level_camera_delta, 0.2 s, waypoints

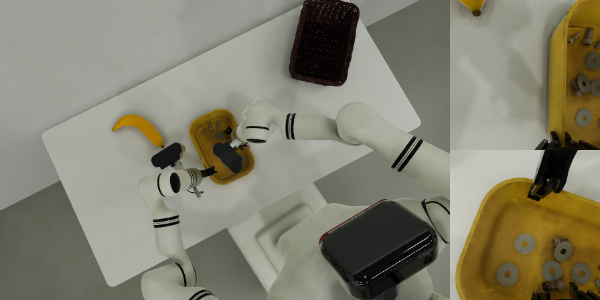R 22 975 136, -17 98 3, -69 -14 71, 32. L -54 957 18, 28 95 9, 85 -29 44, 9. Camera 1007, 0 99 10, 100 0 0

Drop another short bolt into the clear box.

R498506498500500500501 L500500500501499499496
